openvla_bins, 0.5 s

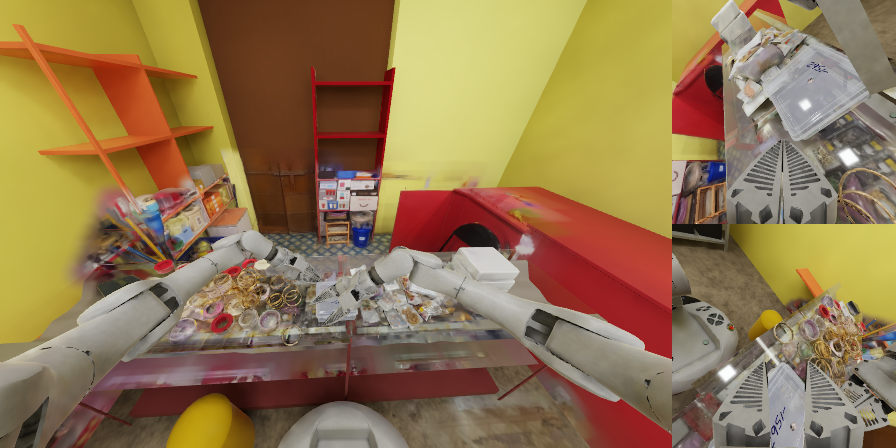R -55 306 653, -71 60 36, -58 -79 19, 70. L -76 240 804, 63 55 55, -35 83 -43, 0. Base. Camera 671, 0 -84 -54

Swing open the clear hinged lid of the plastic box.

127 123 136 129 128 127 148 128 132 128 127 127 128 0 128 128 128
